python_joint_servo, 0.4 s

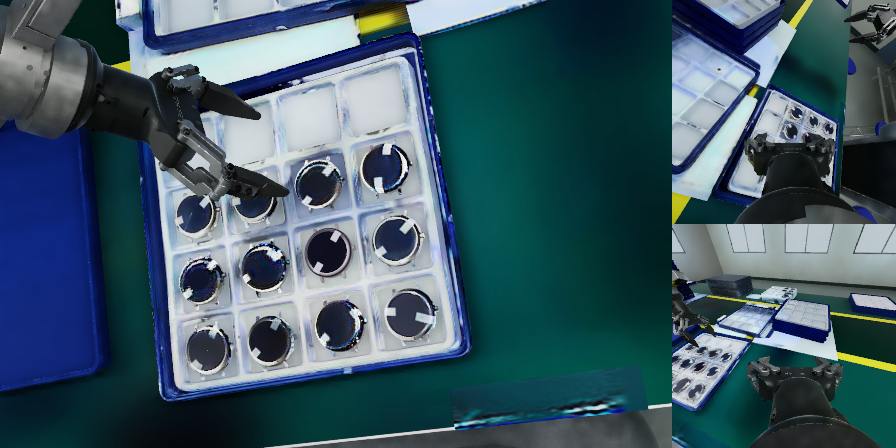R joints -121 72 71 134 19 -32 -38, 296 -344 166, 77 21 -60, 27 -96 1, 102. L joints 143 63 -60 -103 -103 14 19, 335 17 69, -16 -52 -84, -87 -33 37, 98. Camera 114 -225 697, 22 29 -93, -12 -94 -32
right.servo_j([-2.110, 1.256, 1.236, 2.344, 0.331, -0.561, -0.656])
right.gripper.move(0.102)
left.servo_j([2.492, 1.092, -1.050, -1.792, -1.797, 0.237, 0.336])
left.gripper.move(0.098)

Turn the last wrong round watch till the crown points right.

left.servo_j([2.598, 1.048, -1.120, -1.705, -1.872, 0.201, 0.399])
left.gripper.move(0.102)
